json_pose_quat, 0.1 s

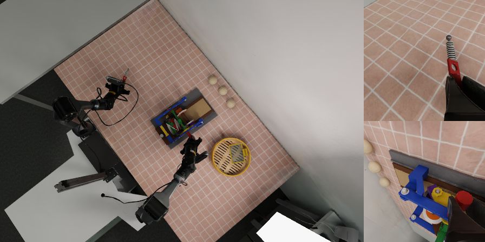R 442 -143 93, 46 45 -76, -87 5 -50, 18. L 337 382 46, 64 45 -62, 54 -84 -6, 14. Camera 341 -178 1400, 9 11 -99, 78 -63 0
{"right": {"position": [0.442, -0.143, 0.093], "rotation": [0.343, -0.689, 0.639, -0.019], "gripper": 0.018}, "left": {"position": [0.337, 0.382, 0.046], "rotation": [0.146, -0.869, -0.240, -0.409], "gripper": 0.014}}

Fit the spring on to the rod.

{"right": {"rotation": [0.344, -0.688, 0.639, -0.019], "gripper": 0.000}, "left": {"position": [0.336, 0.380, 0.049], "rotation": [0.139, -0.871, -0.241, -0.405], "gripper": 0.000}}
